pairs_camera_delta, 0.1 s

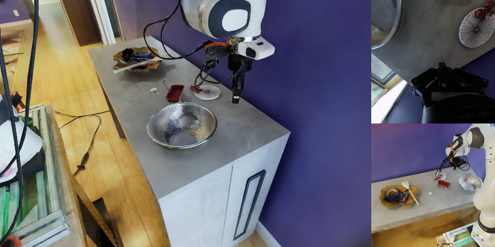R 172 -83 694, 6 77 63, 17 -63 76, 5. Camera 439, -6 -76 -64

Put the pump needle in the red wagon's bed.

position x=-58 y=-50 z=-14 rotation rx=-0.6 ry=-15.0 rz=-11.8 grip=-5
